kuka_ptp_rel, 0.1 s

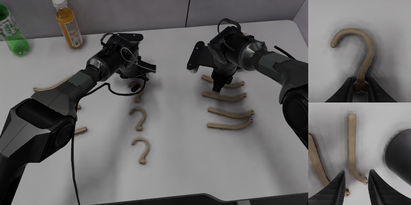R joints 17 120 -82 -26 49 -30, 439 -251 71, 26 -23 -94, 83 -44 34, 26. L joints -35 148 -127 10 52 -29, 504 9 15, 36 -9 -93, -15 -99 4, 17. Camera 6 -18 714, 49 -4 -87, -7 -100 0

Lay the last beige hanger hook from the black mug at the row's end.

R: PTP_REL {A1 0.07, A2 0.67, A3 0.67, A4 -1.22, A5 -1.34, A6 1.49}
L: PTP_REL {A1 0.00, A2 -0.05, A3 0.19, A4 0.00, A5 -0.15, A6 -0.03}
L: GRIP(32.9)
